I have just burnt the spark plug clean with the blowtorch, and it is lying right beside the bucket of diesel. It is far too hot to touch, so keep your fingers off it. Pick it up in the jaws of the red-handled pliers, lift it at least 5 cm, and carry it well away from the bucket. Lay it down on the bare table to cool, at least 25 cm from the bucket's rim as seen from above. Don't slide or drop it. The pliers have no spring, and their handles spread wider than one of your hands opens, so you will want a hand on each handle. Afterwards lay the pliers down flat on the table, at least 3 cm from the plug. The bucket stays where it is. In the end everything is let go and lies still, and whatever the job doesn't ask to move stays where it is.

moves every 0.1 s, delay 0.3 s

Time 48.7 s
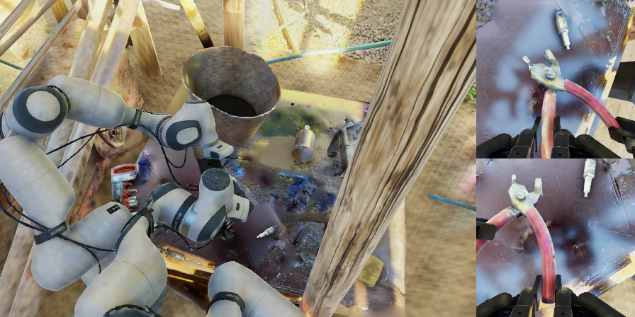C550 R482776404497598518560516422019e452671284 L481778430519587455517452414019e377659413

R511520512515481486490 L477524514518485491490
R512519513514481486490 L479525513518485491490
R514518515514481486490 L481526514518485491490
R514516518514483486490 L482525516517486492490
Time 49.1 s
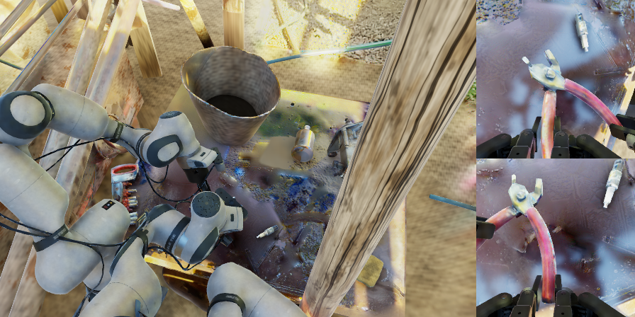C550 R481784405502595531574519436019e451676281 L476783432533589470524461411019e371655405

R513514520514484487490 L483523518517486492490
R513511523513485487490e486551493 L484522520517488494490
R512508524513486488490e488549494 L485519522516489495490
R509500524511490490490 L485512522514493498490
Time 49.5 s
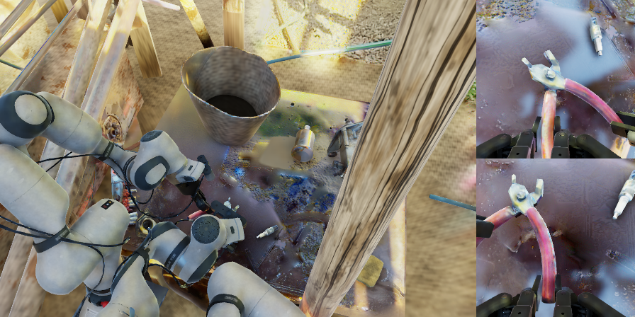C550 R483793405504592540584518449019e449683278 L474790431544588482531467411019e370654403

R506497524509492492490 L484509523513496499490
R504495523508494493490 L483507523511497500490
R502495522507494494490 L482507522510498500490
R502494521507495494490e494516504 L483507521509498501490
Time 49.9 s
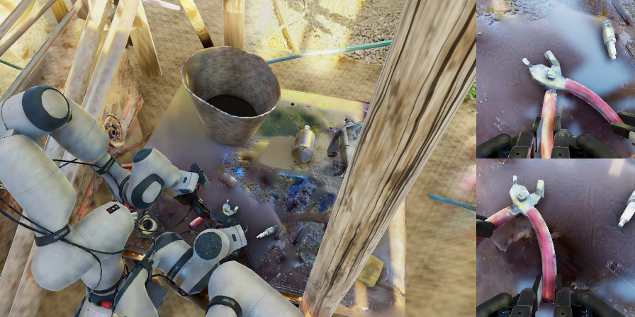C550 R486801406506588547590515459019e445694277 L474797431552585493538470412019e377655409

R503493520506495494490e494513505 L484505520509499500490
R503496520506496495490 L486506520508499500490
R503499520506497495490 L486508519508499501490
R503501520505497495490 L486509519507499501490e513502507
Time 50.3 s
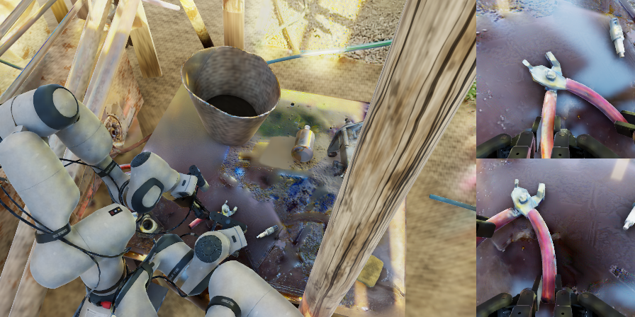C550 R486803407506587549592514463019e444698277 L473800432552585497539472412019e381656412

R503501519505498495490 L486508518506498501490
R503501519504498495490e490515511 L486506518506499501490
R503501519504498496490e490515511 L486505518505498501490
R504501519504498496490 L486504518504498501490
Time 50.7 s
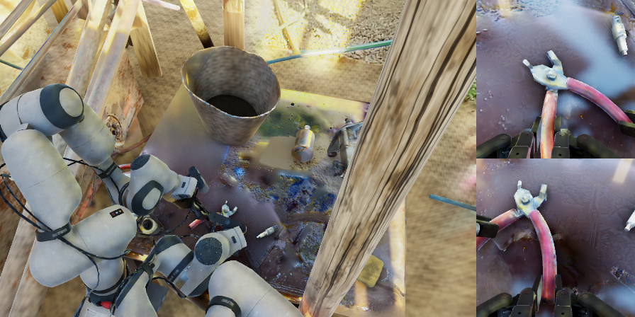C550 R486803407506586550592514464019e445698277 L472801432553585499539474411019e383657414

R504501519503498496490 L487504518504498501490
R504501519503498496490 L487504518504498501490
R504501519503498496490 L487504518504498501490
R504501519503498496490 L487504518504498501490
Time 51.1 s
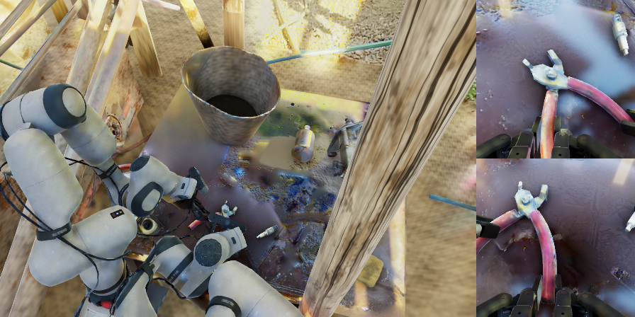C550 R486803407506586551592515465019e445698277 L472802432553585499539475411019e384657415

R504500519503498496490 L487504518504498501490
R504500519503498496490 L487504518504498501490
R504500519503498496490 L487504518504498501490
R504501519503498496490 L487504518504498501490
R504500519503498496490 L487504518504498501490
R500500500500500500490 L500500500500500500490
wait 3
R500500500500500500514 L500500500500500500514
R500500500500499499510 L500500500500500500510
R500495500500499499519 L499495500500500500519
R500488502500499499512e501483505 L499489502501499499512
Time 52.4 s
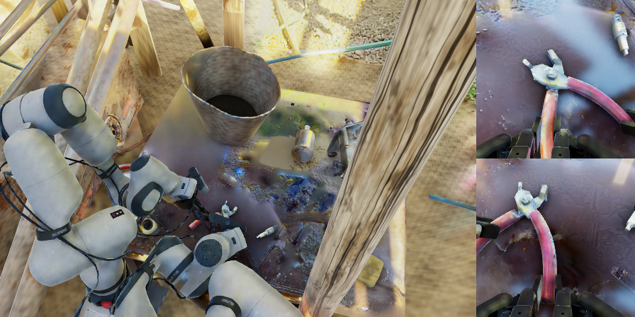C550 R486803407506586551592515464019e445697277 L472802432553585499539475411019e384657415

R502474507501499499514e504473506 L496475507501499499514
R505460510501499498506 L490463512502499500507
R508447517501499498528 L481452523502498500528
R510440520500499499522 L473447531503498501522
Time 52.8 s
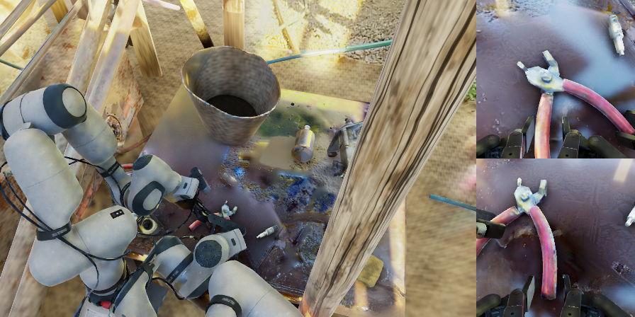C550 R485803406505586550592516464039e445694278 L474801431553585497537474411039e383657413

R511441522500498499540e513455513 L469448537503497500540
R512444523500498499533e512459514 L473449540503497499533
R509462516500498499524 L484463529502498497525
R506477509501498499515 L493477517502499496516e465519482
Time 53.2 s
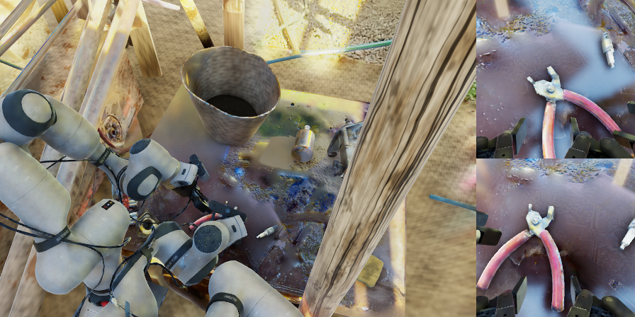C550 R486790411506586551592515463061e446685281 L472788436551586496537474411060e370654401

R504489503501498498505 L499490506501500496508e478516493
R504492502501498497500 L501496502501500496500
R503491503501499496500 L499498502501500497500
R503491503502499496500 L497499504
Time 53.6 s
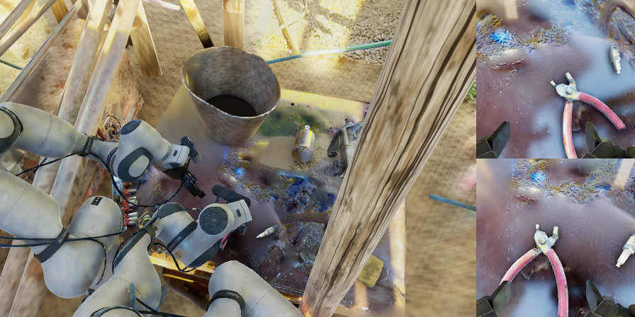C550 R488780416504586550591517463089e448675285 L466778444550586499540475412090e358655390

R502492503502499497500 L495500504
R500493503 L496501503
R500495502 L497501502
R501496502
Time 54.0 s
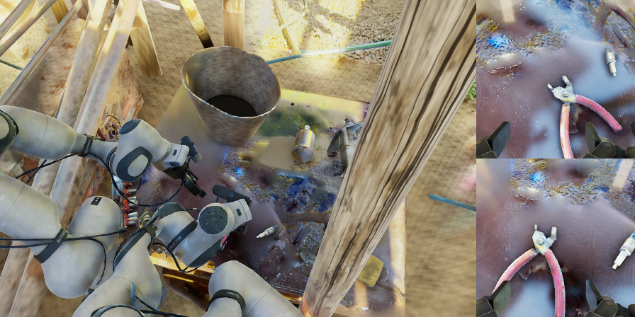C550 R489780416505587550592515464089e449675286 L467776444552585498538474411089e355658390

R502498501
hold
hold
hold
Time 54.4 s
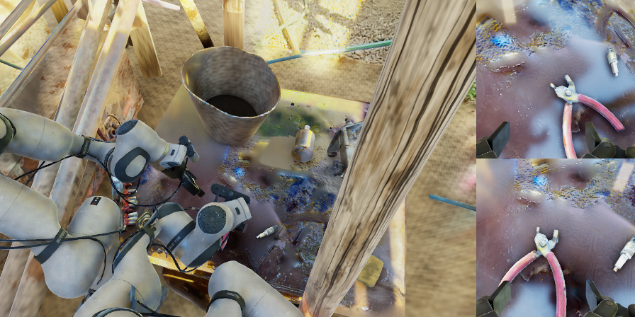C550 R488778416506586551593514465089e449675284 L466777445553585499538474411089e353659389

R499502499
R499502499
R499502499
R499502499
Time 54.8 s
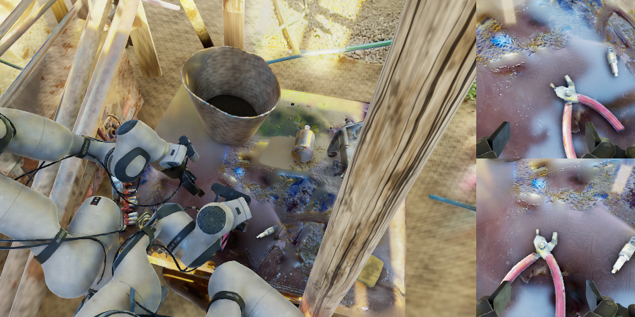C550 R489778417506585552592514465089e449676284 L466777445553585499538474411089e353659389

R499502499
R499502499
R499502499
R499502499
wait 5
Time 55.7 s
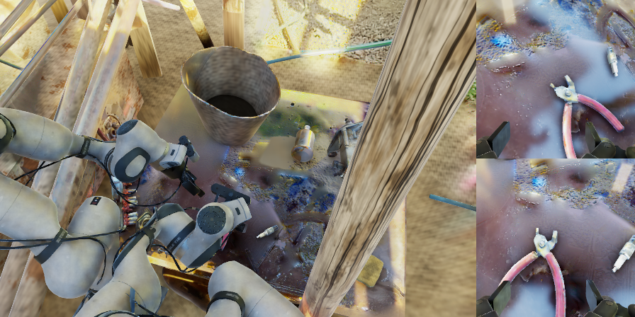C550 R489778416506586551592514465089e449676284 L466777445553585499538474411089e353659389

hold
hold
hold
hold
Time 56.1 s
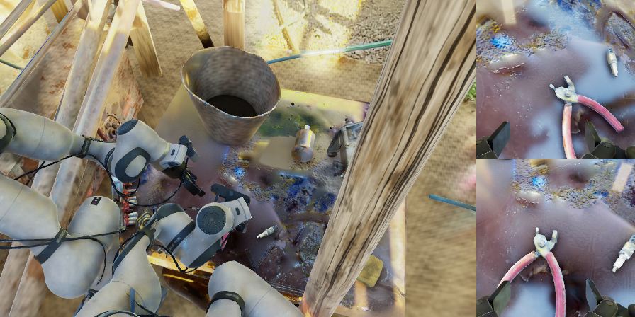C550 R489778416506586551592514465089e449676284 L466776445553585499538475411089e353659389

done
